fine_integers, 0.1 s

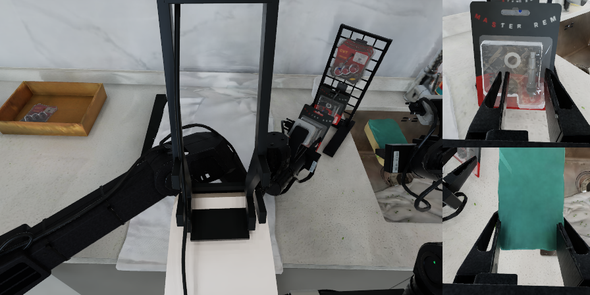R 214 -340 177, 74 -5 -67, -4 -100 3, 46. L 347 -237 78, 75 -65 -8, -66 -75 0, 32. Camera -110 12 579, 65 -4 -76, -4 -100 2
21396,-34024,17704,28368,-403,12493,4577,34706,-23709,7758,18830,-7001,17412,3172

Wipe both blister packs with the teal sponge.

21396,-34024,17710,28362,-400,12525,55,35052,-23992,7693,18836,-6993,17415,0
